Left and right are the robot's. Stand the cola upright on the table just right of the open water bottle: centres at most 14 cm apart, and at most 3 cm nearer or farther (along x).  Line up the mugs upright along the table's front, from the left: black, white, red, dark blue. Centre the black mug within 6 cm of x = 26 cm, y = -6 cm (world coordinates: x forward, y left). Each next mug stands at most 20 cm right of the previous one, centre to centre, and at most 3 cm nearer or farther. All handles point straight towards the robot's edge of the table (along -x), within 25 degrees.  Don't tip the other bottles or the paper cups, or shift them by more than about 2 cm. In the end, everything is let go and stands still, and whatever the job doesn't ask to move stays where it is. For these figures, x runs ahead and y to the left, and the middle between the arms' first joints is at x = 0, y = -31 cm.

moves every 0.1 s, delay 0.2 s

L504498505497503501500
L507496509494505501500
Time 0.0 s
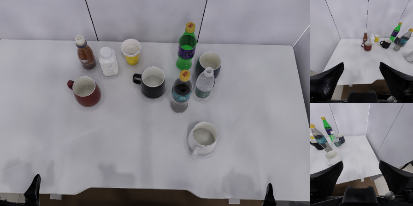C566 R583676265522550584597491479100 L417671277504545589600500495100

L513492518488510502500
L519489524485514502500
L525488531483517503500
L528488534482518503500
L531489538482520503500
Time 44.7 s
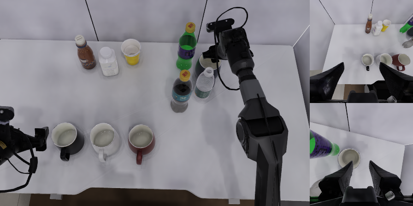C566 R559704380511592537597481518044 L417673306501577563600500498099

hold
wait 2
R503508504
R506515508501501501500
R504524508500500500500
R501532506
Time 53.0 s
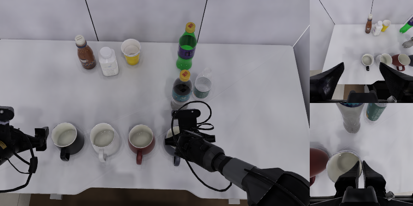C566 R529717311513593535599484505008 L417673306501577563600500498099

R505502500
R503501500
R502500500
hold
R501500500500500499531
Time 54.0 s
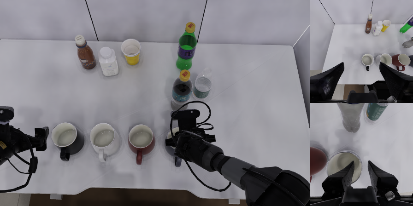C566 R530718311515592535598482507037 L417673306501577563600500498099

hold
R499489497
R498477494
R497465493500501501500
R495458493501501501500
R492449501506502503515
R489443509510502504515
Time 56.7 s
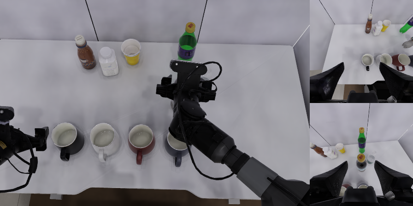C566 R521669337507565576600500491073 L417673306501577563600500498099

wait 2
R500511509
R501522517499500500500
R502530524
R502532526
R502527523
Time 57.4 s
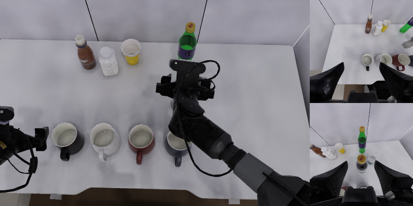C566 R521674340507565576600500491073 L417673306501577563600500498099

R501521519
R501512511
R501505505
R501500501501500499460
R501500500500500499460
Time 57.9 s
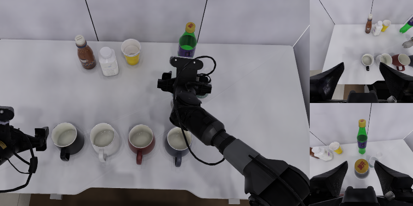C566 R522683348507566575600499492073 L417673306501577563600500498099

R501500500500500499460
R501501500500500500460
R501501500500501500471
R501501499500500500471
R501501499500500500471
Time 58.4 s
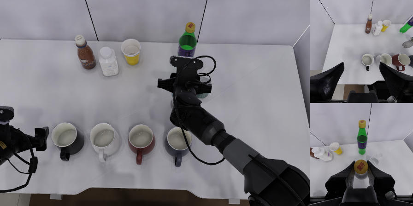C566 R522683348507565576600499492029 L417673306501577563600500498099

R500492499
R500483499
R500470500
R500457500
R499460501
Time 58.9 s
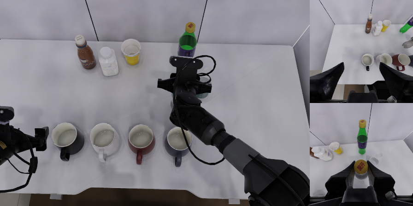C566 R522683348507566575600498492029 L417673306501577563600500498099

R499468501503500502490
R498476501504499503490
R498479501504499503490
R497478502504499503490
R497478502504499503490
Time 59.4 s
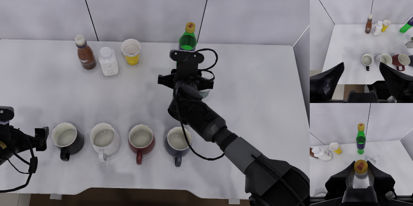C566 R523678348509568572599496491029 L417673306501577563600500498099

R498481502504500503490
R499487501503500502490
R500494500
hold
hold
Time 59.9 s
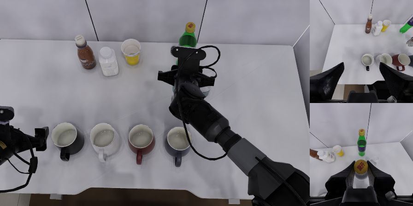C566 R522673348507566575600499491029 L417673306501577563600500498099

hold
R510494495500503500490
R520489489500507501490
R537482481499512501490
R549480476498516500490
R559484481497518499490
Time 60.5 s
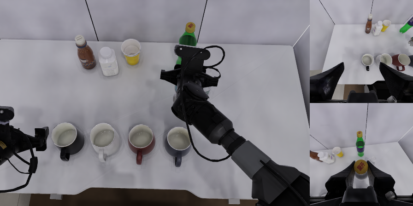C566 R525669346509565575599500487029 L417673306501577563600500498099

R563489487497519499490
R561500500497518499490
R558507509498517499490
R552517523498516499490
R547524533499515500490
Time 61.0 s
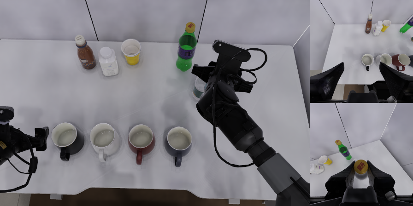C566 R547660342527565571593500464029 L417673306501577563600500498099

R539532542499512500490
R531535548501510500490
R522534542501507500490
R516532535501505500490
R508530522
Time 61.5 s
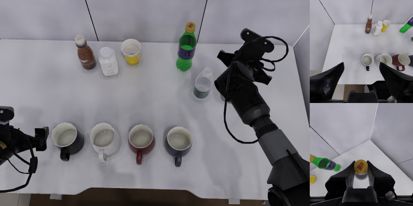C566 R566670354541566563584499445029 L417673306501577563600500498099

R503528513
R501524507
R501522503
R502518501
R502513500
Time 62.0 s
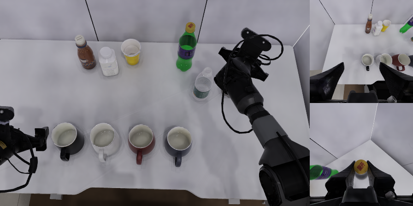C566 R568680361543565562582501442029 L417673306501577563600500498099

R502510500
R502509500
R502509500
R501508500
R501505500
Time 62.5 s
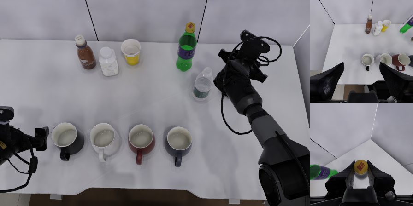C566 R569682361543565562582501443029 L417673306501577563600500498099

R500502500
hold
hold
R500500500500500500536
R500501500500500500536
R500501500500500500530
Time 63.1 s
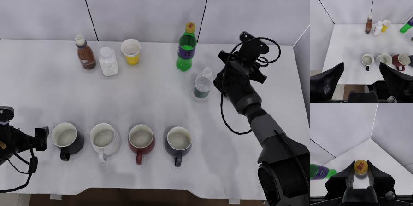C566 R569683361543566562582500443032 L417673306501577563600500498099

R500502499500500501510
R500502498
R500503498
R500504498
R496494491
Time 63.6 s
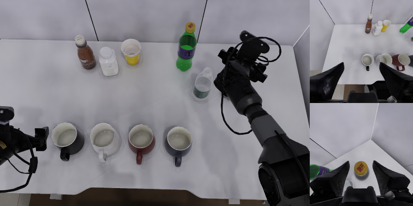C566 R569682362543564563582501443064 L417673306501577563600500498099

R491484484
R488472474498500500500
R486466468497498500500
R494462458495491501500
R501459452494485502500
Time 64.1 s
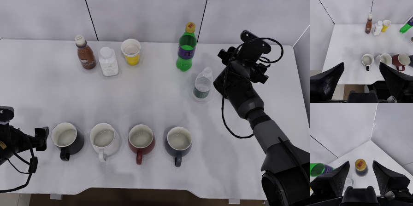C566 R567676358542564564582502443064 L417673306501577563600500498099

R510460444494479501500
R516464440494476501500
R517470440496474500500
R513473443499473499500
R508478449501476498500
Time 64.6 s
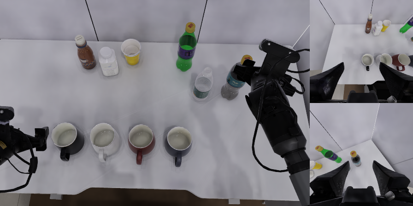C566 R570657336526569568593502463064 L417673306501577563600500498099

R505481455502479498500
R502487465502483498500
R500492472501486498500
R497498483500491499500
R496501492499495500500
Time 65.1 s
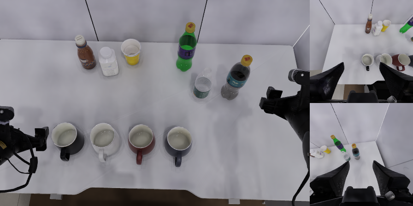C566 R576647316507566574599501490064 L417673306501577563600500498099

R496502498
R497503500
R497503500
R497502500
R497502500
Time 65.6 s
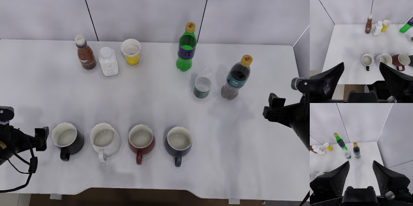C566 R576646313504566575600500495064 L417673306501577563600500498099

R498502500
hold
hold
hold
hold
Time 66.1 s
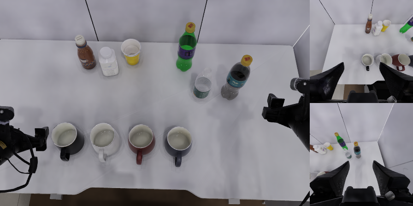C566 R575647313503567575600500496064 L417673306501577563600500498099

hold
hold
hold
hold
hold
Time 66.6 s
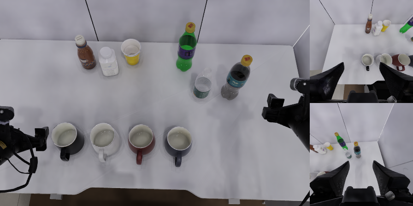C566 R575647312503567575600500496064 L417673306501577563600500498099

hold
hold
hold
hold
hold
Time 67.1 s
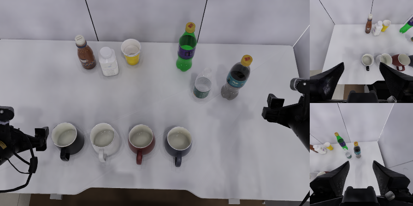C566 R575647312503567575600500496064 L417673306501577563600500498099

done
